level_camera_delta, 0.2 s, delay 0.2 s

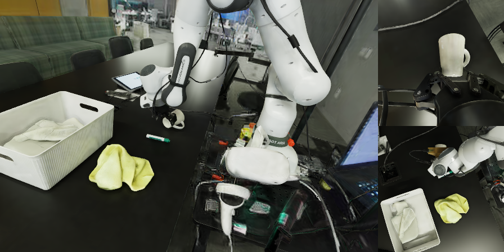R -38 530 870, 28 89 37, 81 -2 -59, 63. Camera 575, 8 53 85, 99 -14 0

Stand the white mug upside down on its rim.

R503455512465512531460
